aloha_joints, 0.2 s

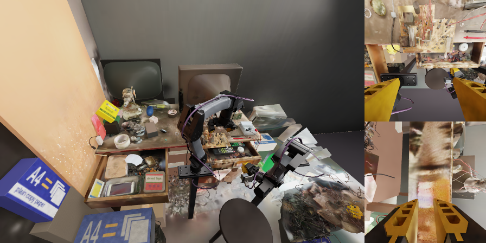R joints 118 143 38 15 81 2, 42 -39 -80, 88 46 -15, 14 6 99, 24. L joints -59 72 72 -86 -9 -58, 128 152 191, 18 1 -98, 1 -100 -1, 93. Camera -441 440 729, 78 -9 -62, -11 -99 0
[-1.022, 1.249, 1.263, -1.495, -0.161, -1.018, 1.00, 2.054, 2.497, 0.655, 0.257, 1.416, 0.034, 0.26]

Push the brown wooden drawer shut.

[-1.022, 1.249, 1.263, -1.496, -0.161, -1.018, 1.00, 1.908, 2.502, 0.688, 0.230, 1.418, -0.002, 0.25]
